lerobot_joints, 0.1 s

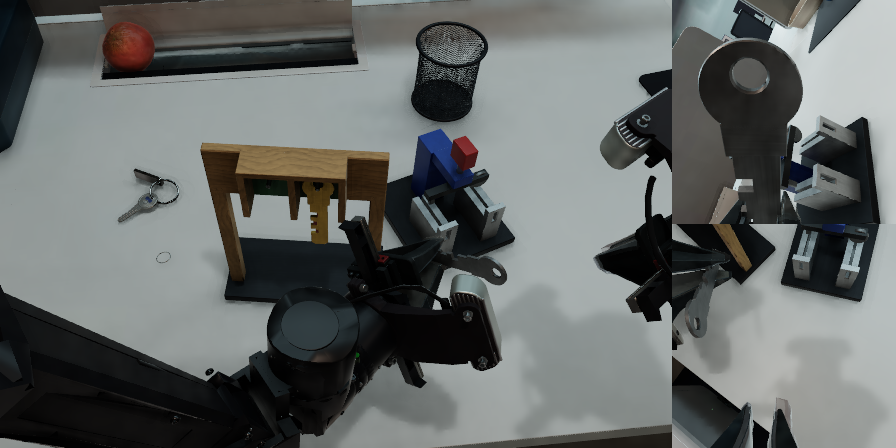R joints 12 54 60 -63 -17 -16, 220 -210 208, 43 38 -82, 56 -82 -9, 15. L joints -61 106 39 62 -17 61, 284 -87 134, 72 -68 -11, -41 -30 -86, 16. Camera -34 28 611, 60 -5 -80, -8 -100 0
{"right_j1.pos": 12.0, "right_j2.pos": 54.0, "right_j3.pos": 60.5, "right_j4.pos": -62.9, "right_j5.pos": -16.6, "right_j6.pos": -16.4, "right_grip.pos": 17, "left_j1.pos": -61.1, "left_j2.pos": 105.6, "left_j3.pos": 39.3, "left_j4.pos": 61.9, "left_j5.pos": -17.2, "left_j6.pos": 61.0, "left_grip.pos": 18}

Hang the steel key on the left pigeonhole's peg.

{"right_j1.pos": 6.8, "right_j2.pos": 53.7, "right_j3.pos": 61.6, "right_j4.pos": -66.6, "right_j5.pos": -20.3, "right_j6.pos": -22.4, "right_grip.pos": 18, "left_j1.pos": -61.9, "left_j2.pos": 104.9, "left_j3.pos": 36.5, "left_j4.pos": 65.7, "left_j5.pos": -21.8, "left_j6.pos": 54.5, "left_grip.pos": 0}
